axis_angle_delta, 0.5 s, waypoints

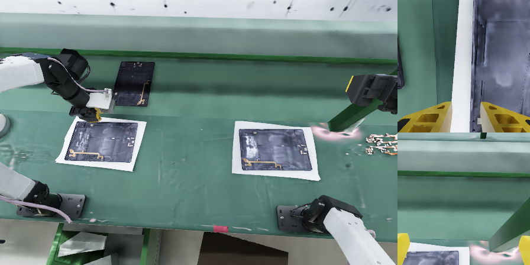R 272 -444 318, 85 -1 -53, 0 -100 2, 94. L 310 316 52, -1 -16 -99, -100 -3 1, 23. Camera -18 -70 653, 41 3 -91, 5 -100 -1

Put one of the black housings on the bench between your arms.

left position: -0.5 -0.1 -1.5; rotation: -0.23 0.18 -0.96 2.3; gripper: 2.2
